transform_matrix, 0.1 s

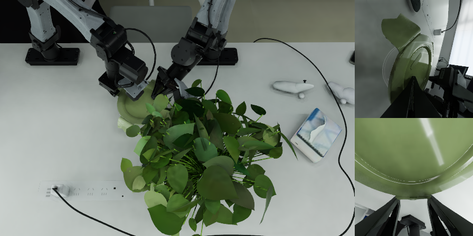R 190 -24 79, -6 -10 -99, 83 -55 1, 53. L 224 100 86, 46 -67 -58, 28 -51 81, 0. Camera 692 165 834, -46 1 -89, 1 100 1
right matrix: 0.552 0.832 -0.057 0.190 0.826 -0.555 -0.101 -0.024 -0.116 0.009 -0.993 0.079; gripper: 0.053
left matrix: 0.844 0.277 0.458 0.224 0.533 -0.512 -0.673 0.100 0.048 0.813 -0.580 0.086; gripper: 0.000

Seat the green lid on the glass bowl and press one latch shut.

right matrix: 0.551 0.832 -0.065 0.190 0.824 -0.555 -0.113 -0.024 -0.130 0.009 -0.991 0.073; gripper: 0.040
left matrix: 0.834 0.265 0.484 0.227 0.548 -0.494 -0.675 0.099 0.060 0.828 -0.558 0.079
